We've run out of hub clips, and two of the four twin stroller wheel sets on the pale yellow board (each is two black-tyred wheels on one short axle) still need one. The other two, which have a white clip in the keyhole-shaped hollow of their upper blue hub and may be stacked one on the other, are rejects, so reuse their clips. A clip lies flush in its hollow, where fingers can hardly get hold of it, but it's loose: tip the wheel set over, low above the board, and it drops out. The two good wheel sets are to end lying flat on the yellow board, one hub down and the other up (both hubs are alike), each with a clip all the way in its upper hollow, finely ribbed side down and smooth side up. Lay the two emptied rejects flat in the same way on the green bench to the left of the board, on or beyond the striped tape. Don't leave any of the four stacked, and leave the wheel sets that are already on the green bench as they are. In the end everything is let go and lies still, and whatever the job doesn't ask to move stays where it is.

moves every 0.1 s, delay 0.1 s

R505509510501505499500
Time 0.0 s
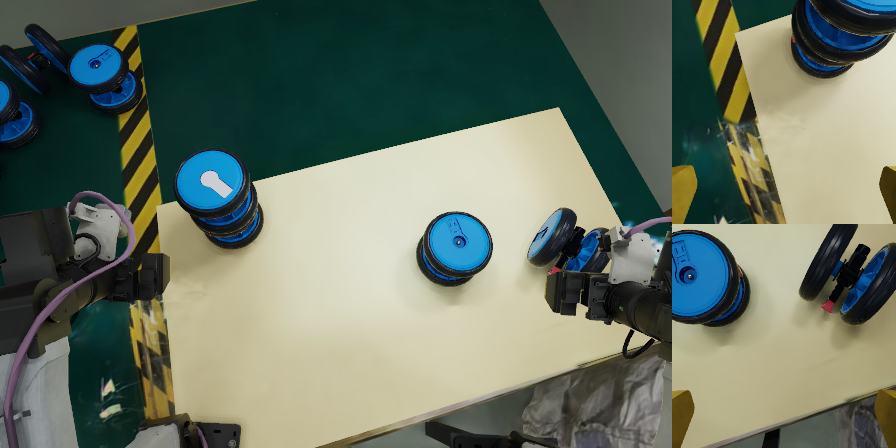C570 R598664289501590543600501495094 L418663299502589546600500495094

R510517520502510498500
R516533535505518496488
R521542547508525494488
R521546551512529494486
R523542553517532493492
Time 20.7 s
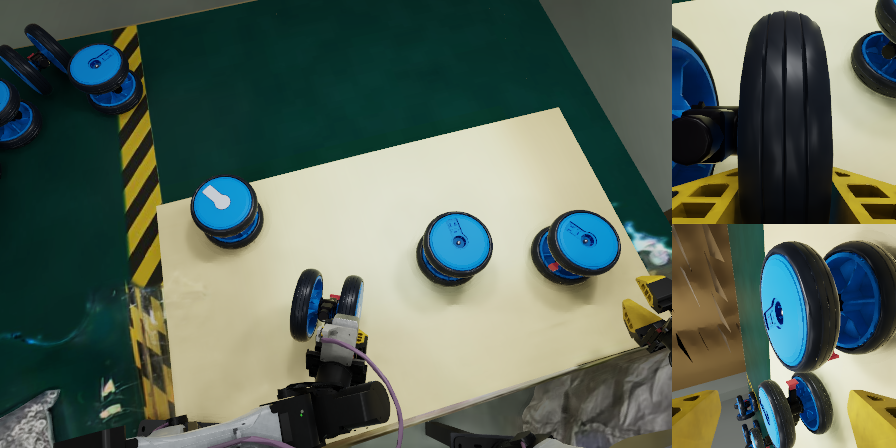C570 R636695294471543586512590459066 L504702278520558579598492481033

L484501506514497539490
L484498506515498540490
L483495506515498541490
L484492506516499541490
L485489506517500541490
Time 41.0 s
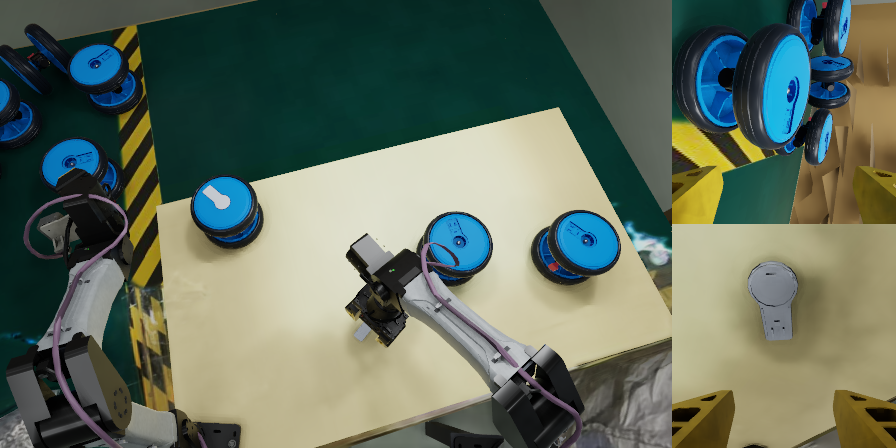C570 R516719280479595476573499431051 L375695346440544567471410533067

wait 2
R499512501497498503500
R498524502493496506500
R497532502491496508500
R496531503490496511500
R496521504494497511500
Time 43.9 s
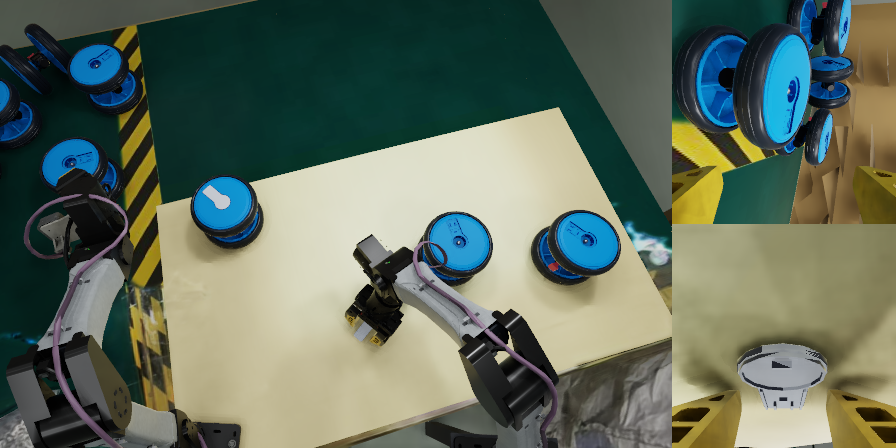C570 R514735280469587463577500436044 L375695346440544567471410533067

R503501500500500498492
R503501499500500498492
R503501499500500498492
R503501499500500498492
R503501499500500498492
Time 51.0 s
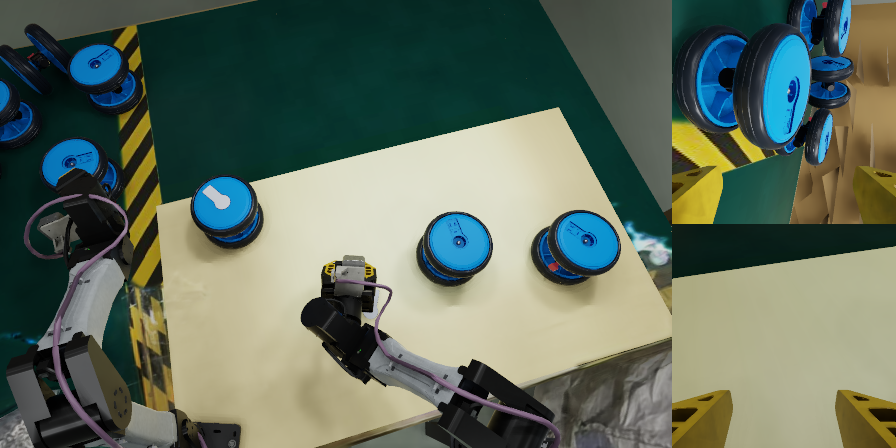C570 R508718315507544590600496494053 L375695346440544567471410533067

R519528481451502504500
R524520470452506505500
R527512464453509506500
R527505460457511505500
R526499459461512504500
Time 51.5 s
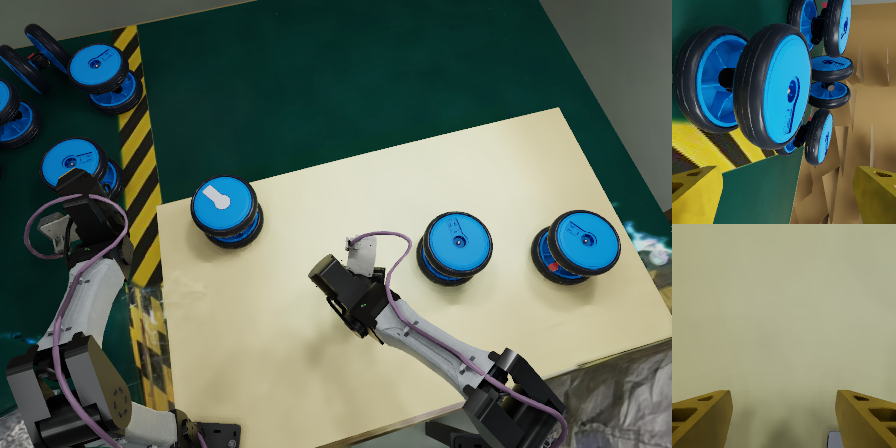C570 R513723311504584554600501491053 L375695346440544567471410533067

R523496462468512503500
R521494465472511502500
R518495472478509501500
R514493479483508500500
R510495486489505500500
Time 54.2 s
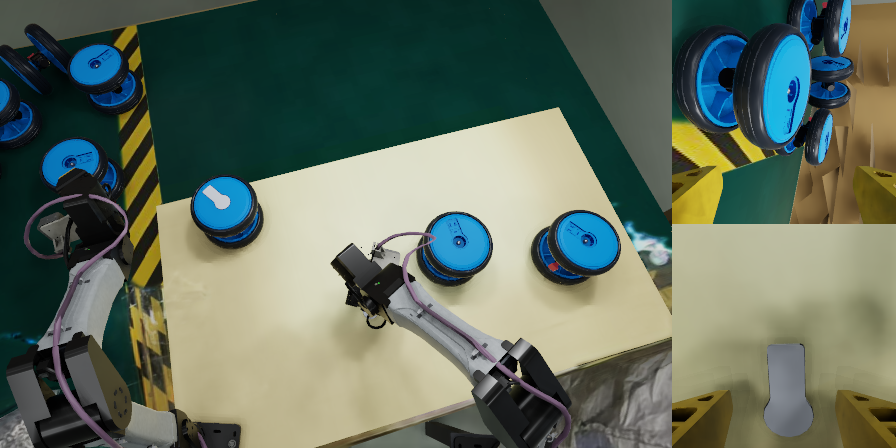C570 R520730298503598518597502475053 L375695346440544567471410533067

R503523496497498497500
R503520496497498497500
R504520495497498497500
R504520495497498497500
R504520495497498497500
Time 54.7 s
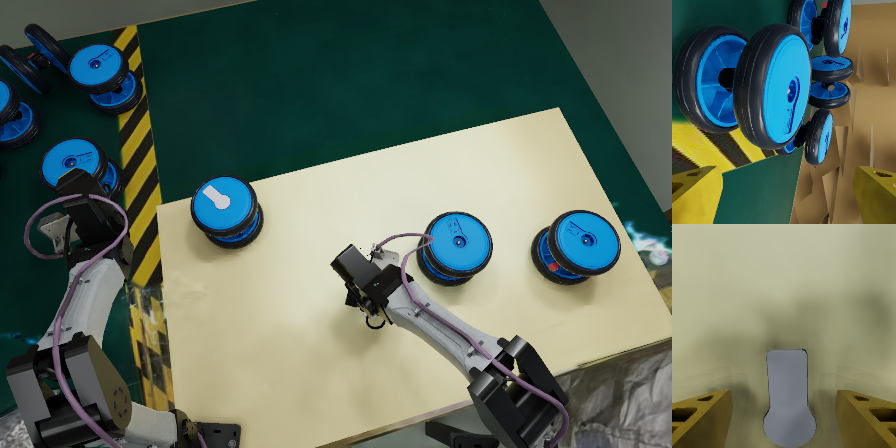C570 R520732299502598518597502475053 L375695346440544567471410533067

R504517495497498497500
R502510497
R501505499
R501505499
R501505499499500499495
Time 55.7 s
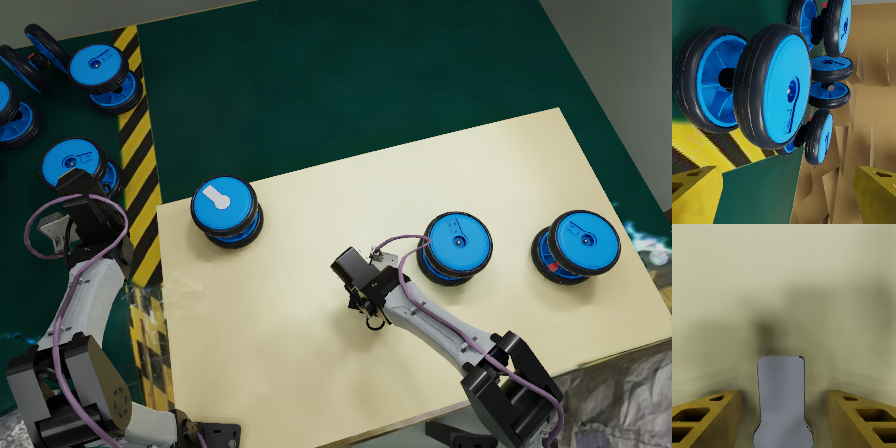C570 R521735298504599516597500477042 L375695346440544567471410533067

R502505497499500499492
R502505497498500499492
R501505497498500499492
R501505497498500499492
R501492497498500499492
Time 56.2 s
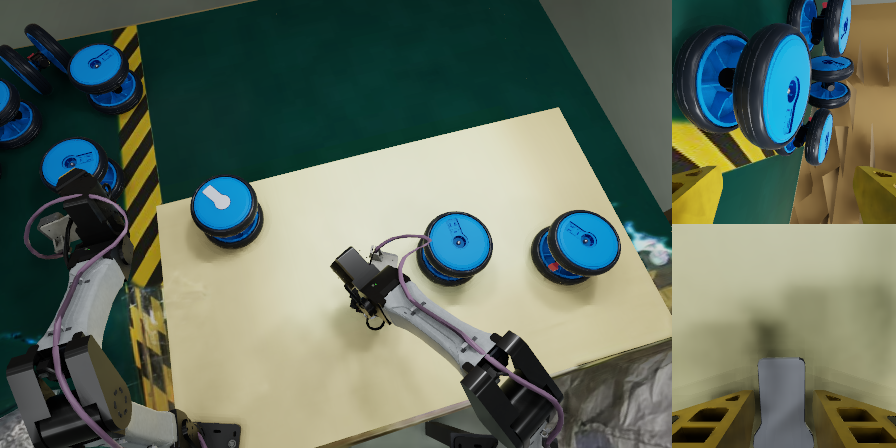C570 R521735298504599517597500477028 L375695346440544567471410533067

R500479497498500499492
R500461500498500500492
R500443504499499500492
R505429513500497501495
R513420518500494501495
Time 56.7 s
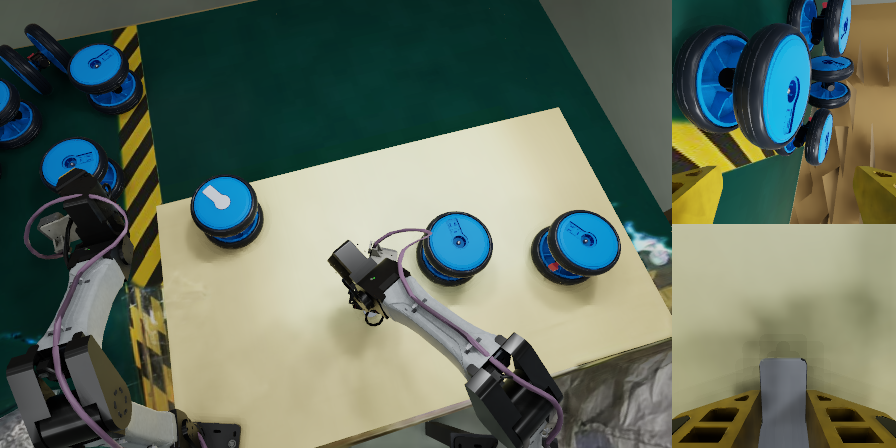C570 R520730299505599514597498477022 L375695346440544567471410533067

R527416522499491501506
R536416523499488501500
R546423523499484500500
R552431522500481500500
R557445520500478499500
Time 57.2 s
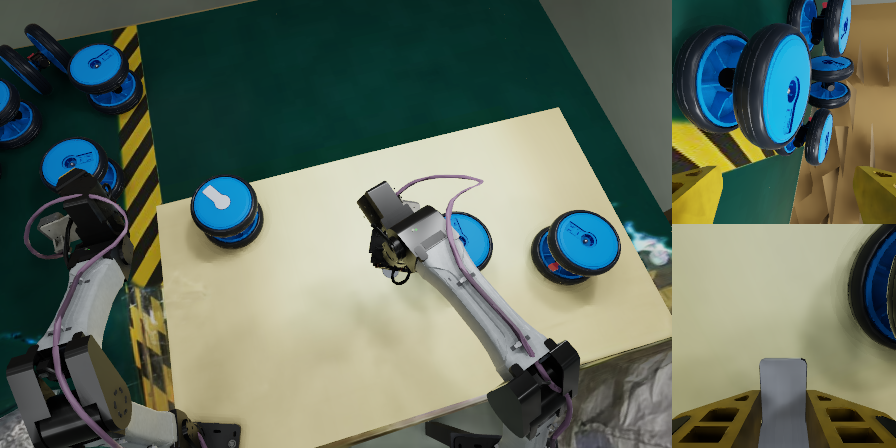C570 R530700315500598519599502486022 L375695346440544567471410533067

R560456519500476498500
R556474515498476498500
R551486512498476498500
R540498506497479499500
R531503503497481499500
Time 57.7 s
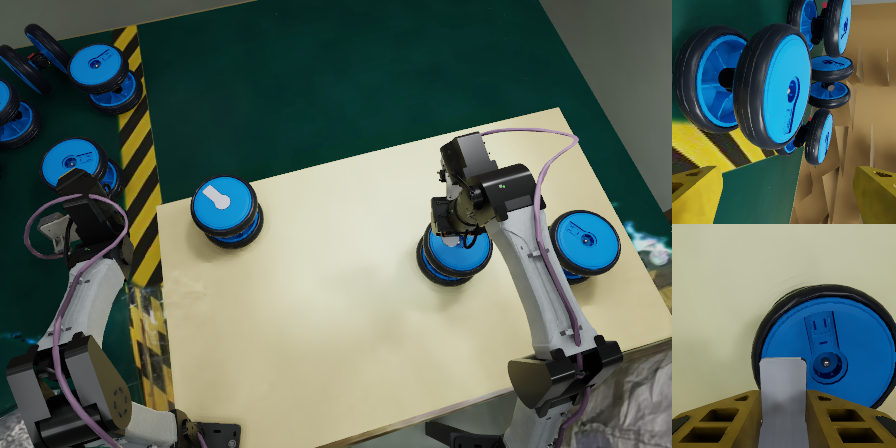C570 R553689324499598519600500505022 L375695346440544567471410533067

R519502501498485500500
R513502499499488501500
R505500498500492502500
R501496499501495502500
R498491501503497502500
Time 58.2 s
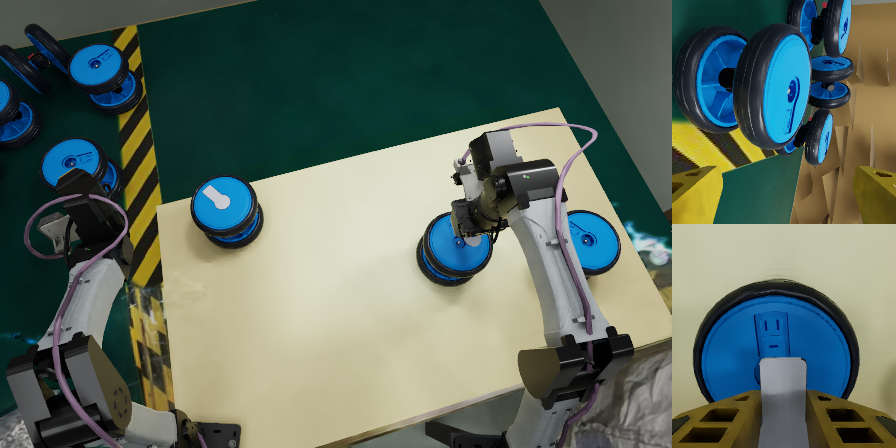C570 R564693325499599512598499521022 L375695346440544567471410533067

R497489501503498502500
R497489501503499503500
R497489501503500503500
R497489501503500502500
R498489501503500502500
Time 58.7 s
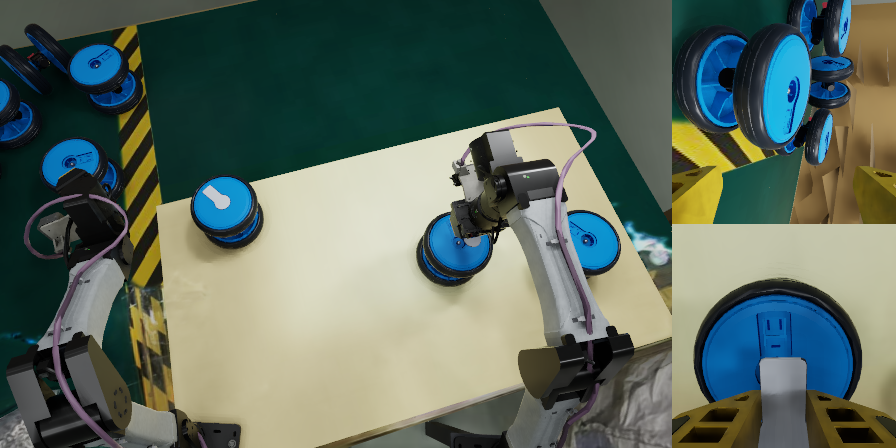C570 R564694325498599512597500523022 L375695346440544567471410533067

R499490501503500501500
R500493499
R501495499
R501495499
R501495499
R501495499
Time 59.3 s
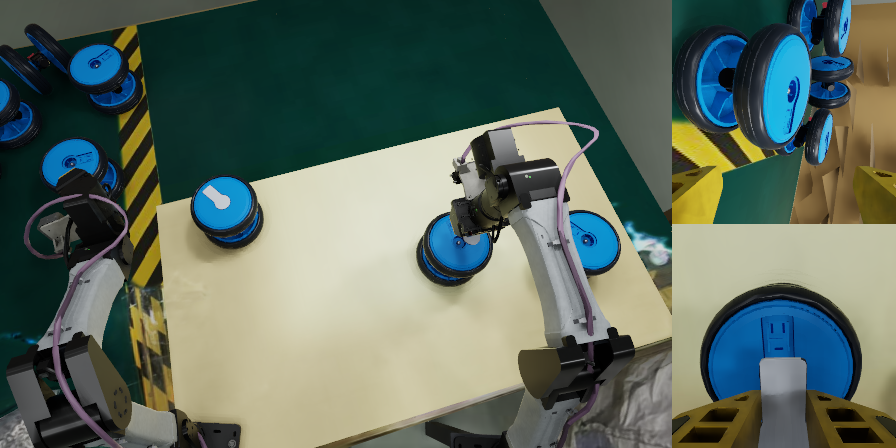C570 R563692326496599514597500523022 L375695346440544567471410533067

R501496499
hold
hold
hold
hold
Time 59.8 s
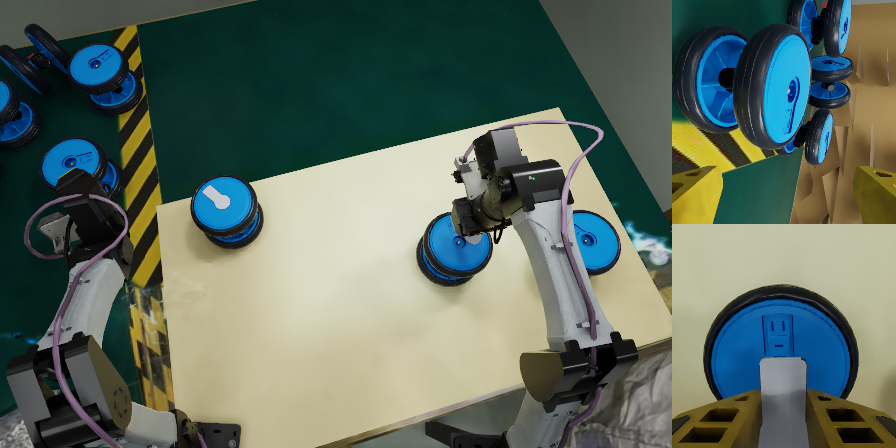C570 R563691326496599515597500523022 L375695346440544567471410533067

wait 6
R500511500
R500519501
R500523501
R499519504
R499508506503500500500
R499500506504500501500
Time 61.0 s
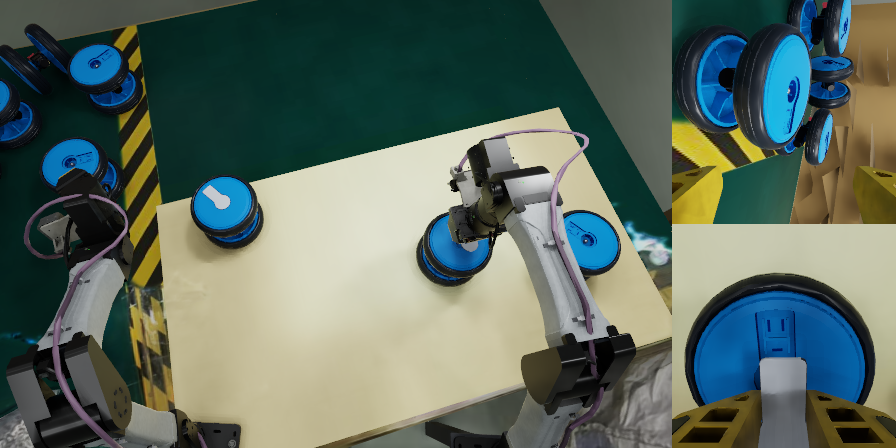C570 R564698324497599511597500523022 L375695346440544567471410533067

R499497505504500501500
R499497503503500500500
R499498502
hold
hold
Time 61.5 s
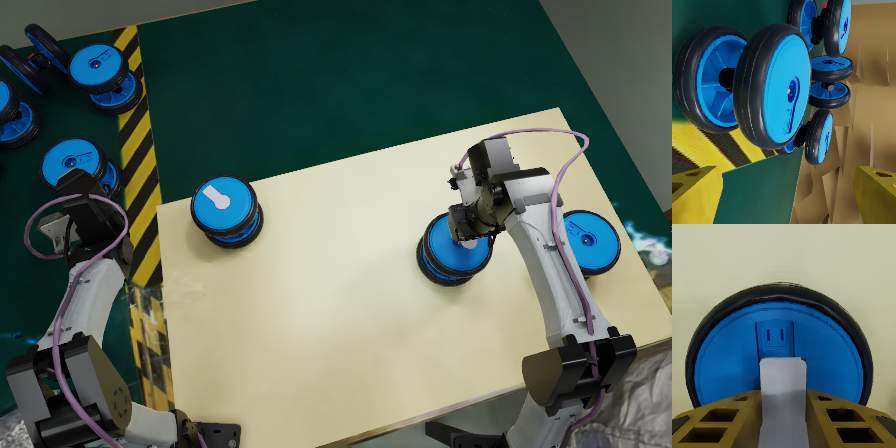C570 R563698326496599514597500523022 L375695346440544567471410533067

hold
hold
hold
R498509503
R496519506500498500500
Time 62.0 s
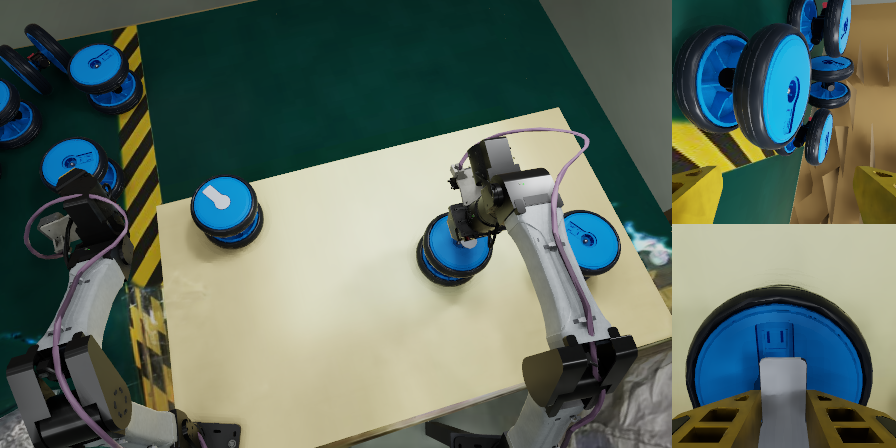C570 R563698326496599515597500523022 L375695346440544567471410533067

R495523507
R495521508500497500500
R496515508
R496511506
R496510503
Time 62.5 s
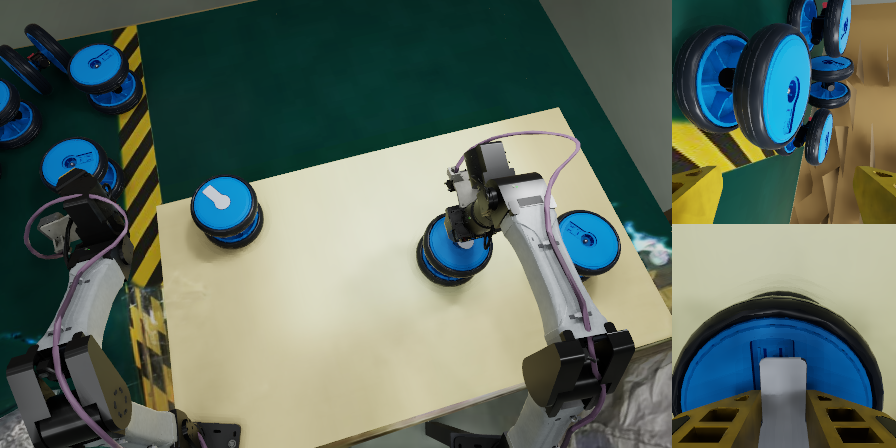C570 R563702327496599516597500524022 L375695346440544567471410533067

R497511501
R497511501
R497511500
R497510500
R497510500
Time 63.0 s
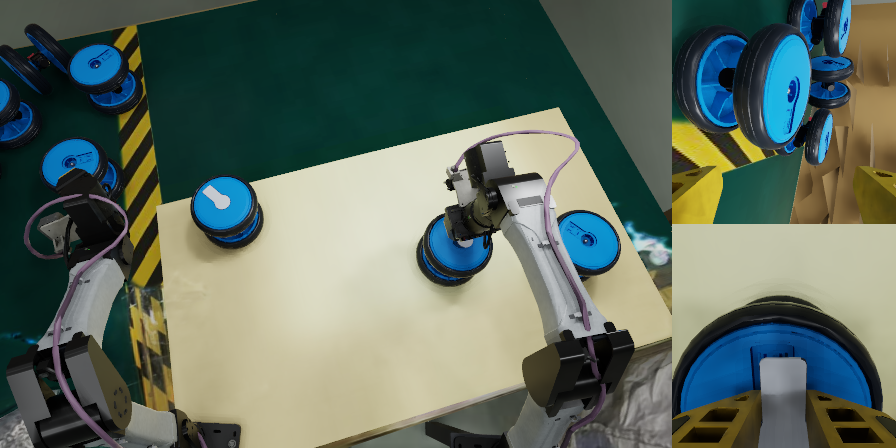C570 R563703328496599517597500525022 L375695346440544567471410533067

R498508500
R499505500
hold
hold
hold
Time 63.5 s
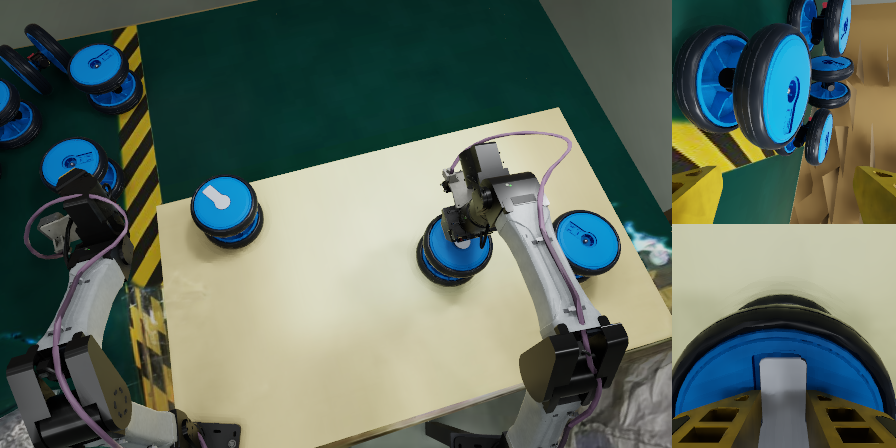C570 R562705328496599515597500526022 L375695346440544567471410533067

R499499500
R498499500
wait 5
R500499500500501500509
hold
R500499500500501500514
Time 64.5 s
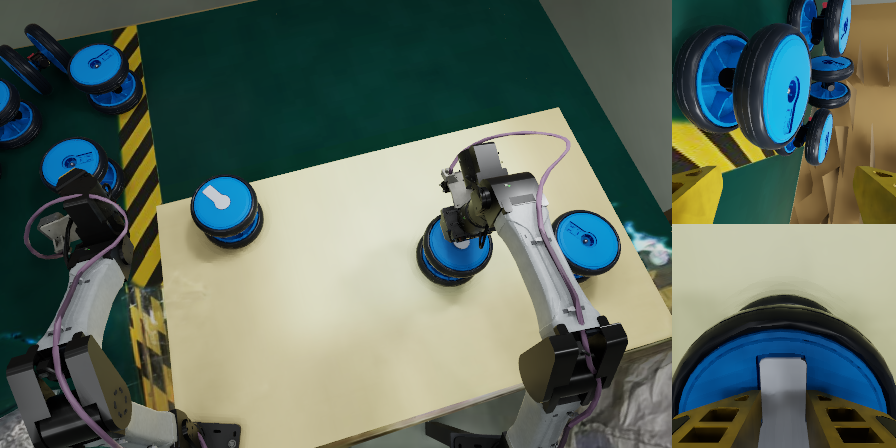C570 R562705328496599515597500526022 L375695346440544567471410533067

hold
hold
R500499500500501500496
R500499500500500500506
R500499500500500500508
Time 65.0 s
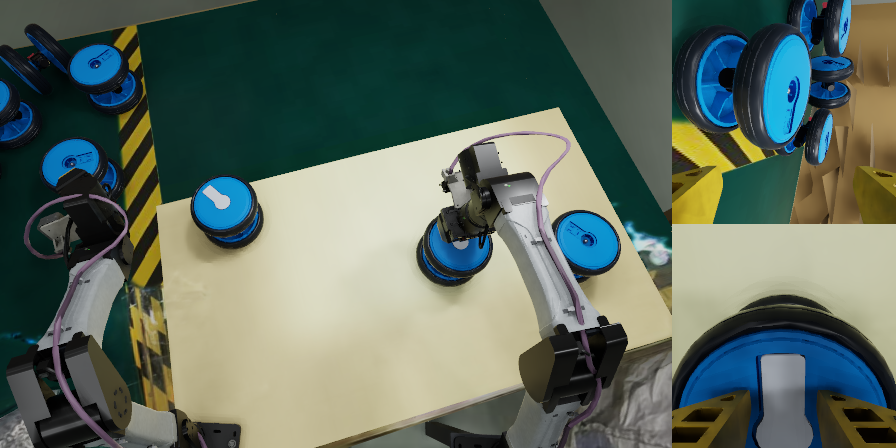C570 R562705328496599515597500526035 L375695346440544567471410533067

R501490497500500500506
R502480493
R503473489
R504470486
R505472485
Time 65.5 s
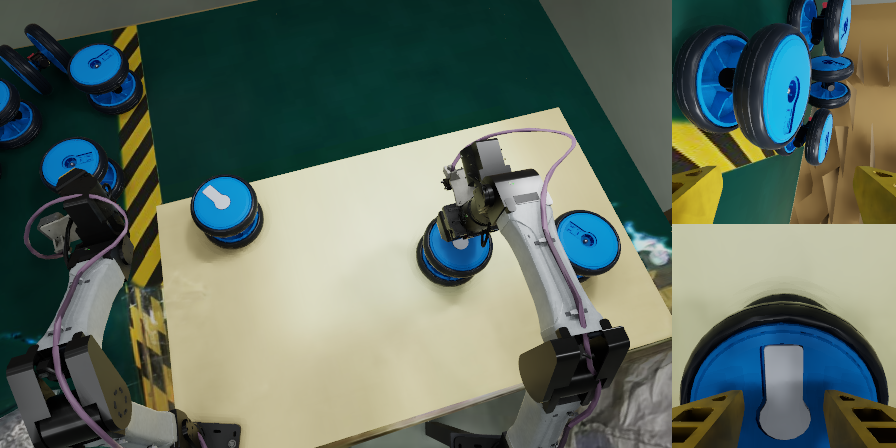C570 R562701327496599514597500525041 L375695346440544567471410533067

R504472486
R504476489
R503479492503500501500
R503482494504500501500
R503484496504500501500
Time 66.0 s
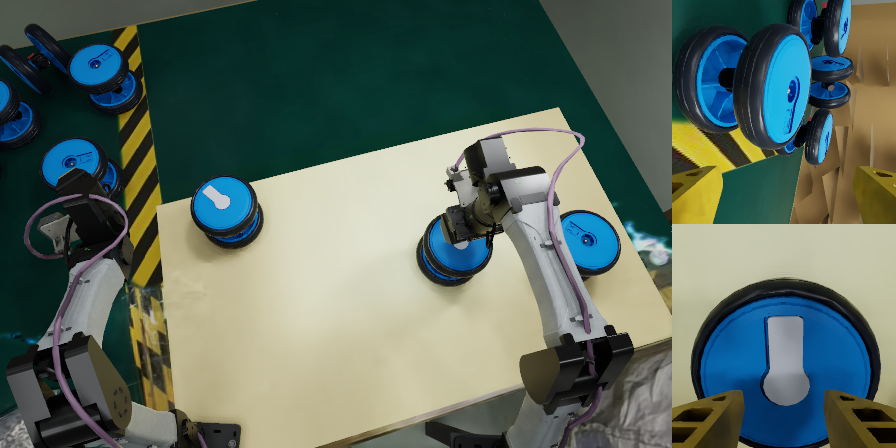C570 R562698325497599512597500525041 L375695346440544567471410533067

R502485496504500501500
R502486496503500501500
R502489497
R502494497
R501499498
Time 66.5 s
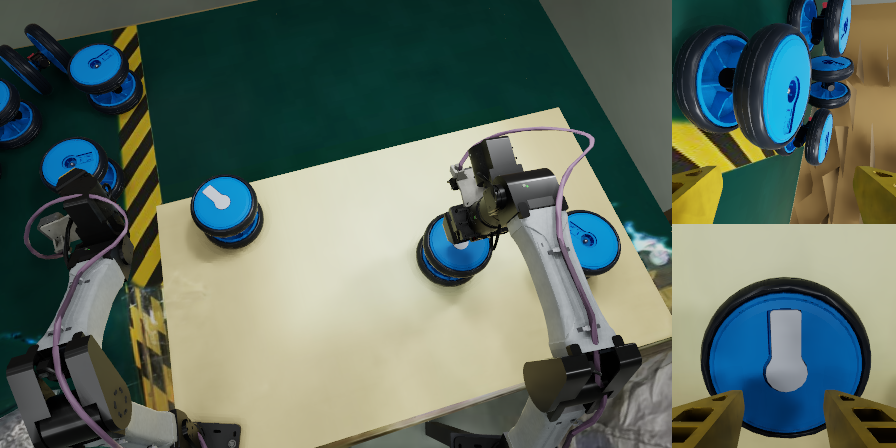C570 R562694324496599515597500525041 L375695346440544567471410533067

R500502499
R500503499
R500502500
R500502500
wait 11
R500490502503500500510 L511498497500505500500
R499478504507500501510 L523496494499510499500
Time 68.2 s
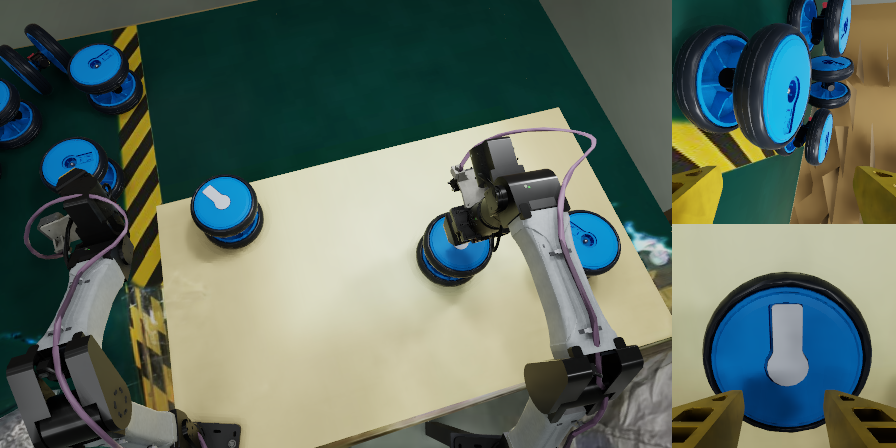C570 R563693323496599515597500526043 L375695346441544567471410533067

R499461505511500502521 L542493487498519499500
R499446506516500502517 L556485482499526499500
R500438503518500503523 L567482475500531499500
R500435498518500503515 L573485471500535499500
R501442495516500503516 L575494466499537499500
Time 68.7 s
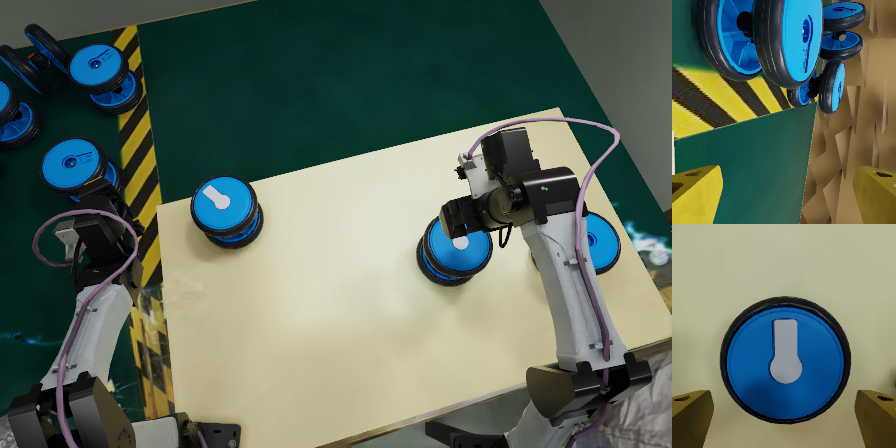C570 R562681326493596527597499526077 L392693340459546579478411541067

R501450494514500502509 L576501463499537500500
R501464494510500501509 L572505461499536500500
R501471496508500501505 L569507460500535500500
R501479497506500501500 L559507462501532500500
R500484498505500501500 L553507464501529500500
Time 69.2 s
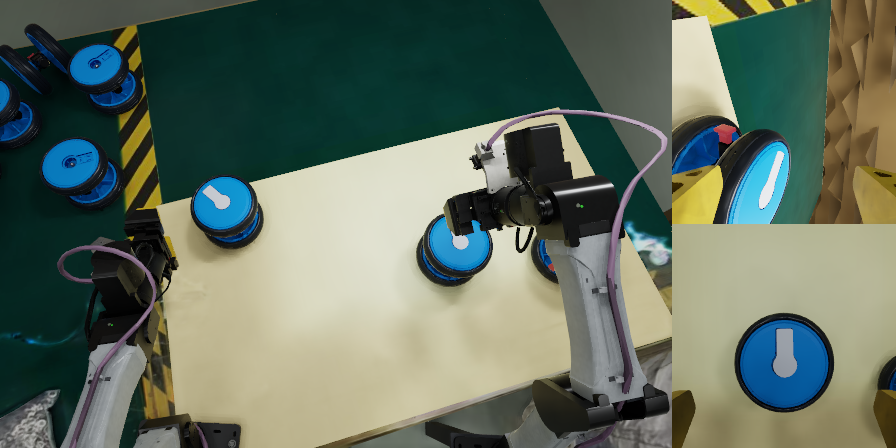C570 R562667325491592539597498526093 L418693325496546589496411546067

R500488498504500501500 L544507469501525500500
R500488499504500501500 L538507473501521500500
R500487499505500501500 L528506479501517500500
R500487499505500500500 L522505483500513500500
R500488499505500500500 L515503489500509500500
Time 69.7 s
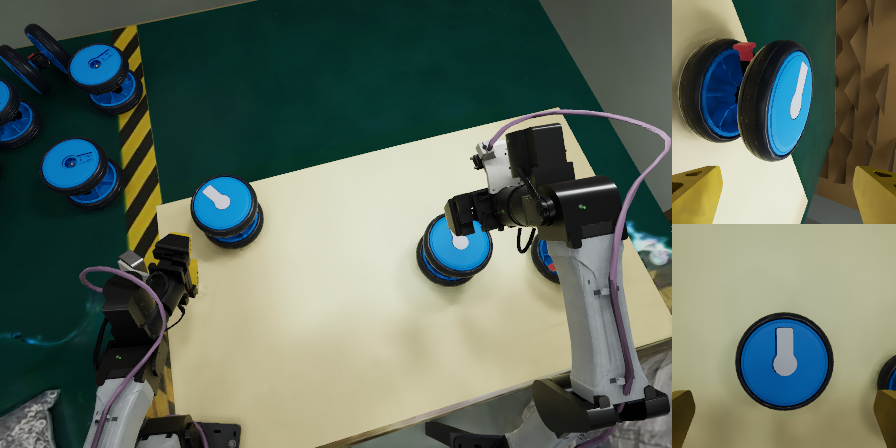C570 R562666324491592539597498526093 L431695315519544588508410544067

R500491501504500500500 L510502492500506500500
R500495502 L507502494500504500500
R499499504 L505502495500503500500
R499501504 L505501496
R499501503 L504500496
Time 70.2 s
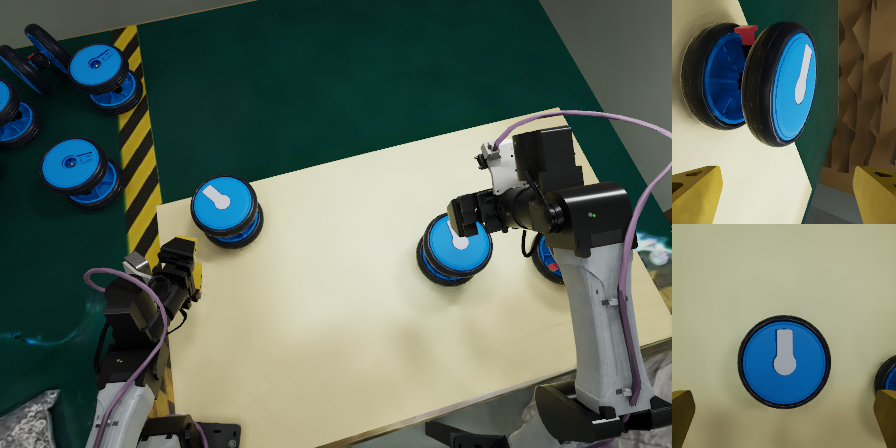C570 R563663323491590542597498526093 L434696313522544587510410543067

R500502502 L504500497
R500502502 L502500498
R500502501
R500502500
R500503500
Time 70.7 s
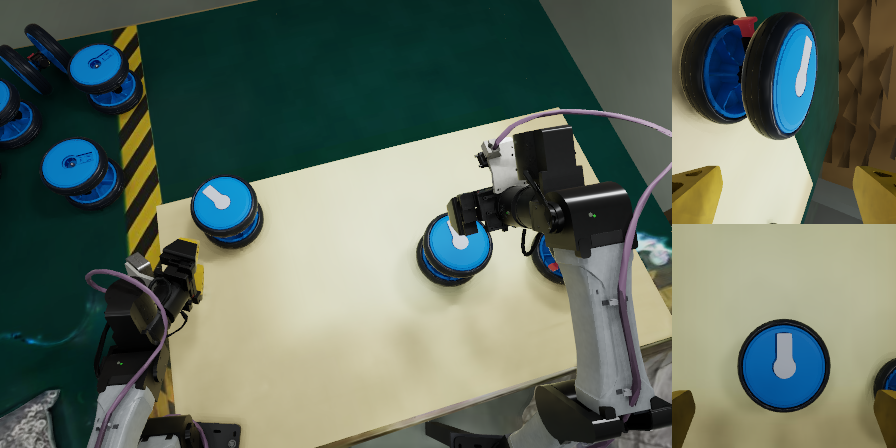C570 R562663324490590543597498526093 L435696312524544586511410543067

R500503500
R500503500
R500503500
R500502500
R500503500
R500502500
R500503500
R500502500
R500502500
R500502500
R500502500
R500502500
R500502500
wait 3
L500499509504500499500
L501498518507500498500
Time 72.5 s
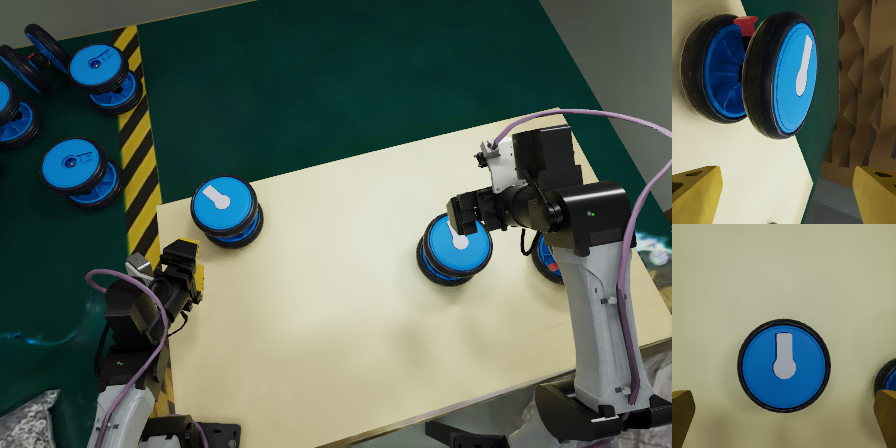C570 R562663324490590543597498526093 L435696312524544586511410543067

L501499528513500496500
L502498533517499495500
L503498528522500494500
L504494522525500493500
L504491513526500493500
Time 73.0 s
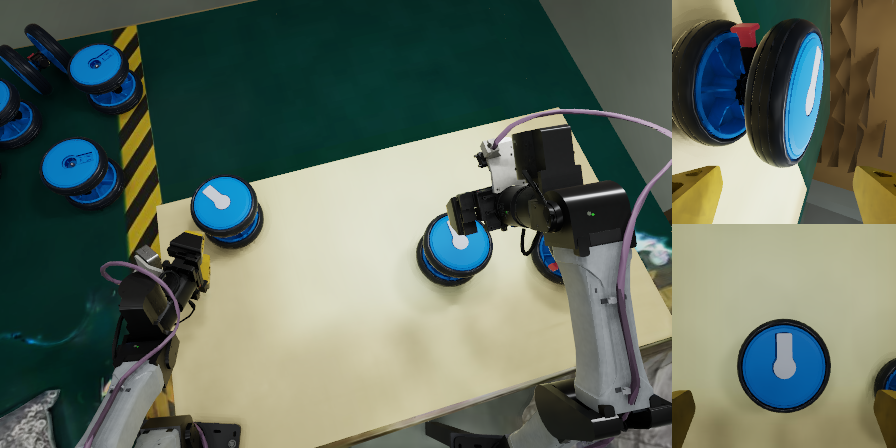C570 R562663324490590543597498526093 L435704320525536590507407536067

L504487508526501494500
L503486506523501495500
L503489506520501497500
L504490514516501498500
L505491521513501498500
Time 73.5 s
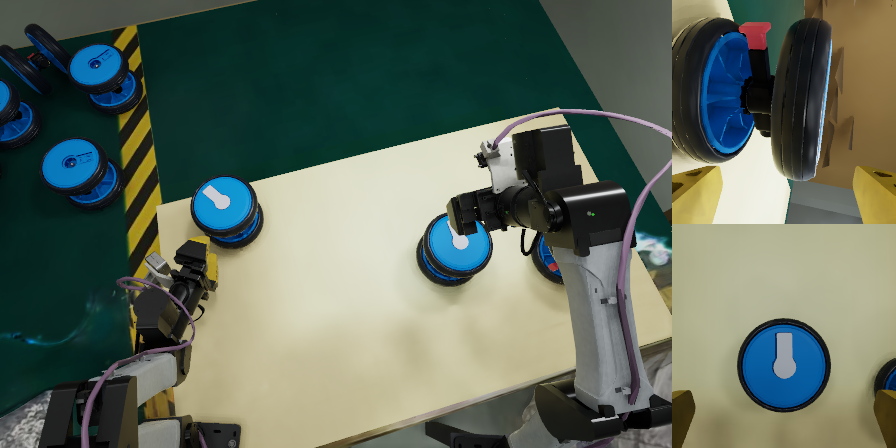C570 R562664324490590543597498526093 L435711321526521594503402521067

L508488530511501498500
L509484537510500499500
L508484534509499499500
L505490527506498499500
L501495516503498498500
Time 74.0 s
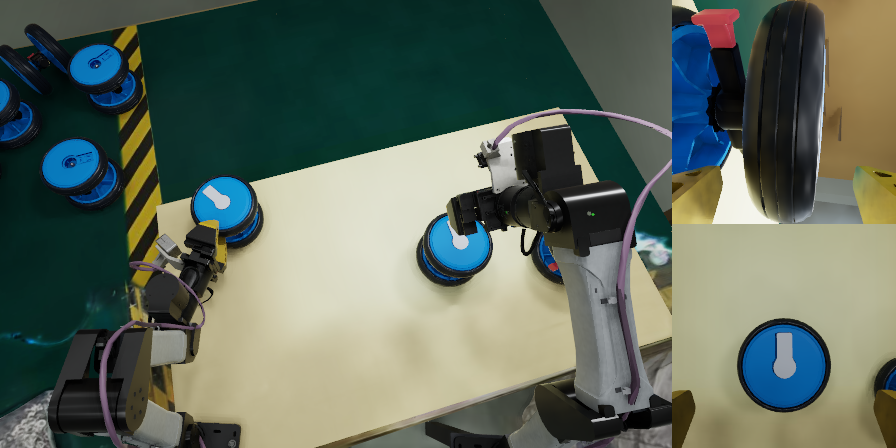C570 R562664324490590543597498526093 L439710331529514595503401513067

L499497510502498498500
L498496507502498498500
L498496507502498499500
L498496506502498499500
L499496506502498499500
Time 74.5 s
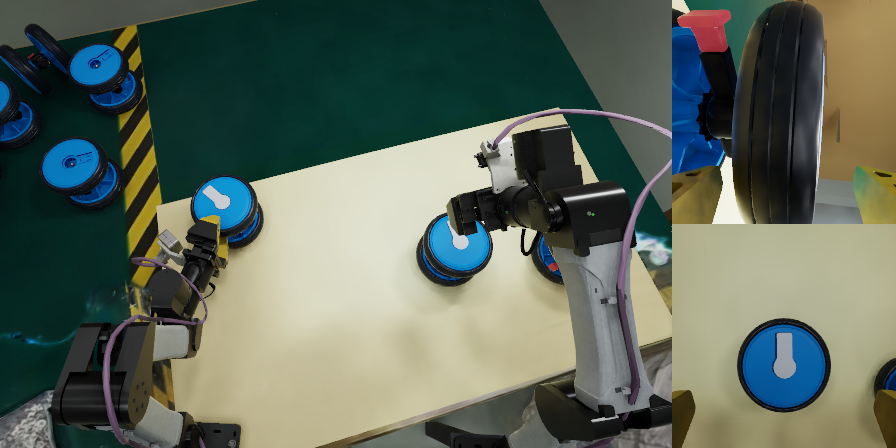C570 R562664324490590543597498526093 L440710333528513595503401513067

L499497505
L499498504
L499499502
hold
hold
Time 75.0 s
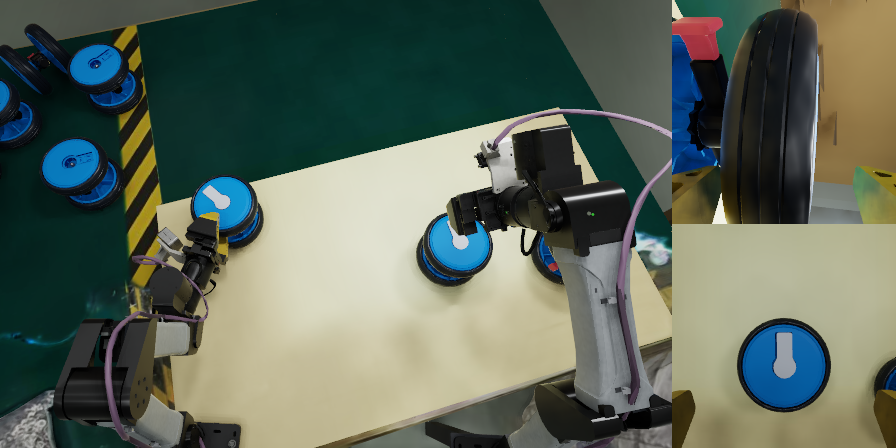C570 R562664324490590543597498526093 L439710335527512596502401512067

hold
hold
hold
L500500500500501500460
L500500500500501500460
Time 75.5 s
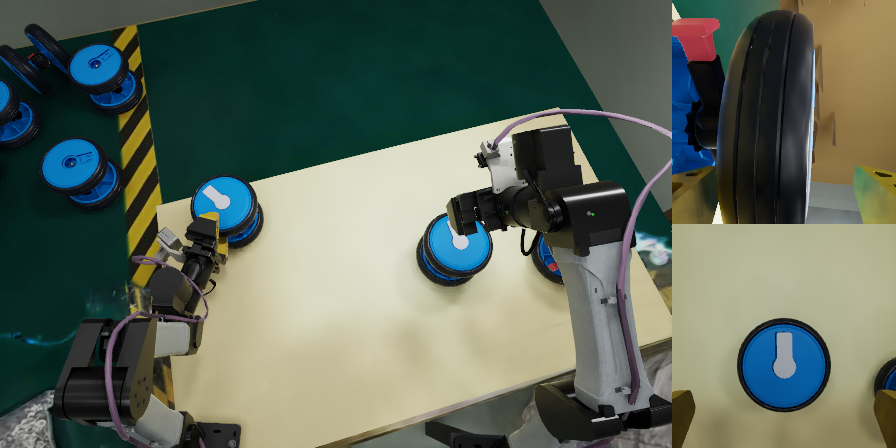C570 R562664324491590543597498526093 L439709335527511596501401511058

L500500500500501500460
L502499500501501500466
L501499500501501500466
L501499500500500500466
L500488502
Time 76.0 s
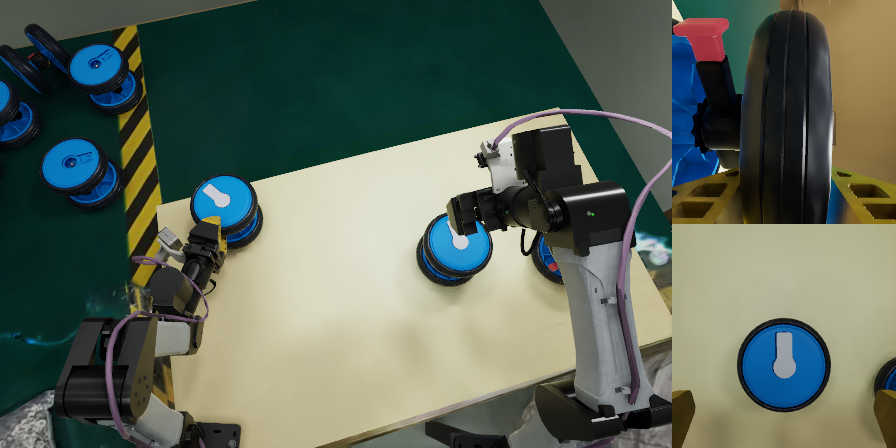C570 R562664324491590543597498526093 L439710335527511596501401511034

L501476505
L500463506
L500452505
L500445502503500500490
L500439500505500500490
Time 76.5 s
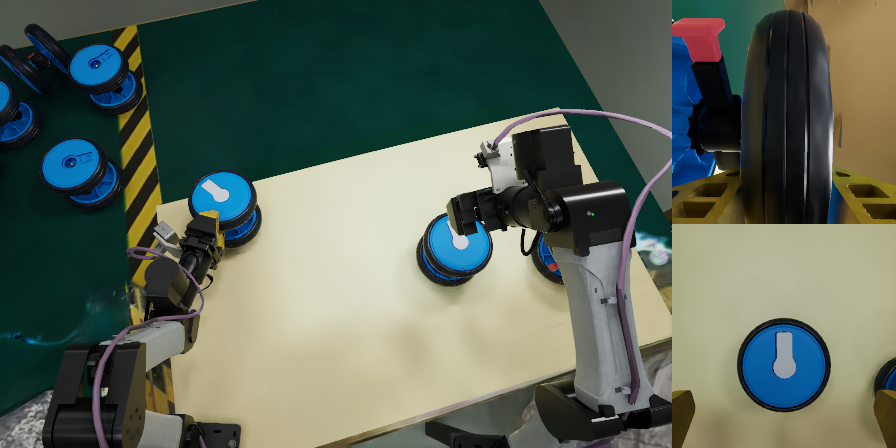C570 R562664324491590543597498526093 L439705336527516595501401516033

L508439497506500502490
L517441494505501503490
L537450489504502507490
L552458486503502512490
L559468479504502516490
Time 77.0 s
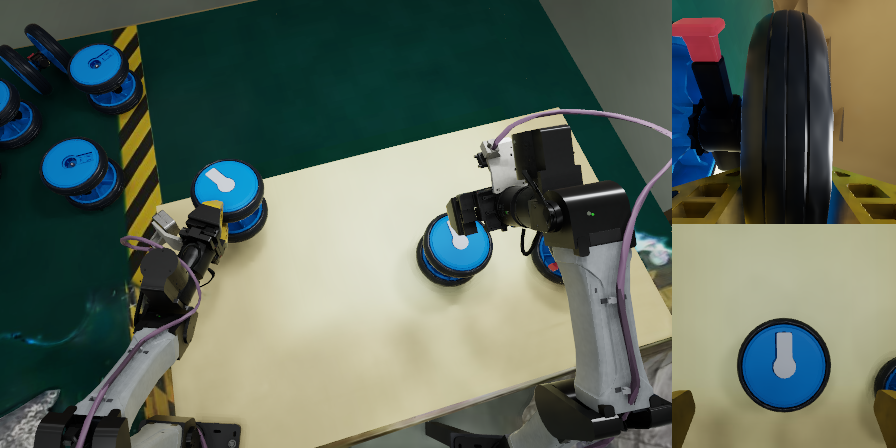C570 R562664324491590543597498526093 L448689333530518594505402518033

L557474475504501518490
L547479470507499520490
L542478467509497520490
L537476463512497521490
L534475459513497521490
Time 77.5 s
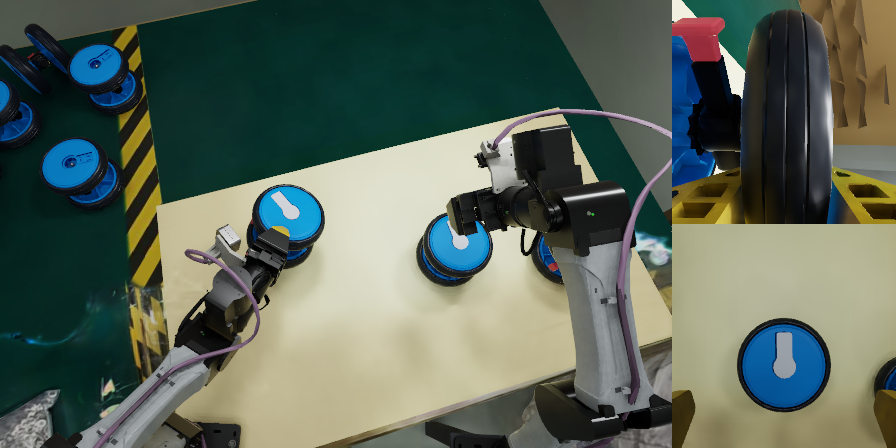C570 R562664324491590543597498526093 L477691319538531587532407519033

L527475456515497521490
L522475453516497521490
L515477452518497523490
L509480451519497524490
L500484458519496525490
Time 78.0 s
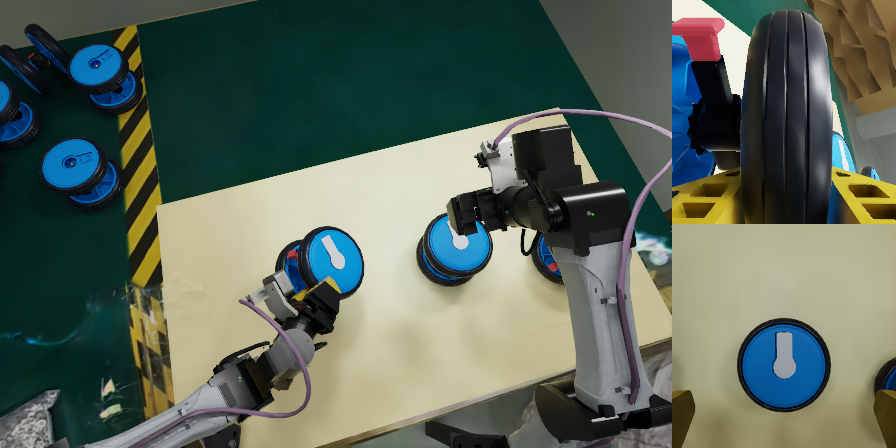C570 R562664324491590543597498526093 L496691295540533586560420502033

L493489465518495525490
L488494475518494525490
L485498481517493526490
L484505488517493529490
L484513492516493533490
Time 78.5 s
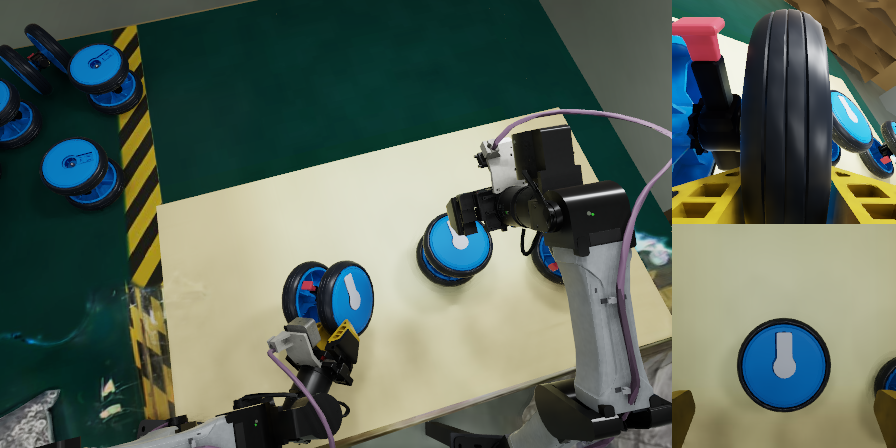C570 R562664324491590543597498526093 L501691279538528588580442485033

L484517498514493535490
L484519502513493535490
L484516505513493535490
L486510506513494535490
L488504505514495534490
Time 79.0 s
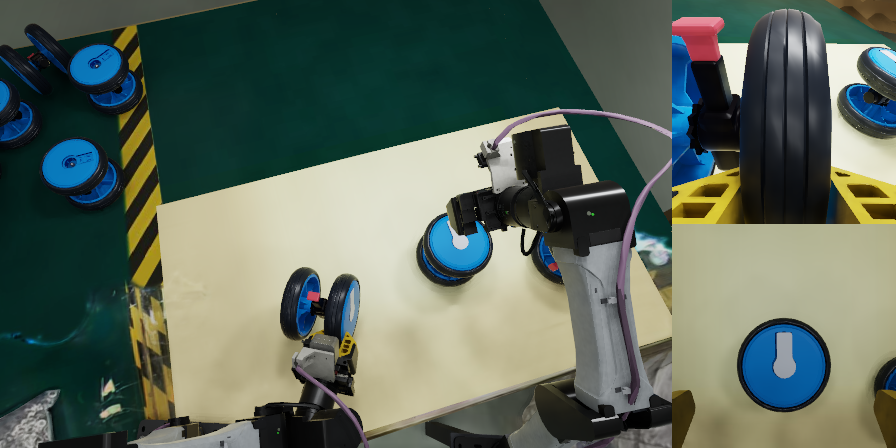C570 R562664324491590543597498526093 L500702277527532591596480479033

L490499505514495534490
L490496505515495534490
L489494505515495535490
L488492505515495536490
L488490504516495537490
